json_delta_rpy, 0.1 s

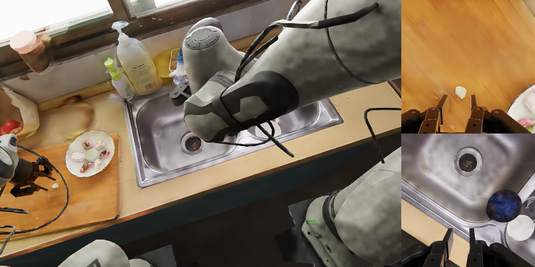R 344 -65 139, 0 0 -100, 58 -81 0, 26. L 381 527 60, -1 0 -100, 68 -73 0, 35. Camera -4 -2 807, 46 -2 -89, -28 -95 -12

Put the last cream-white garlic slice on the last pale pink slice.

{"right": {"grip": 0.30}, "left": {"position": {"x": 0.5, "y": 0.4, "z": -4.0}, "rotation": {"roll": 0.0, "pitch": -0.1, "yaw": -1.1}}}
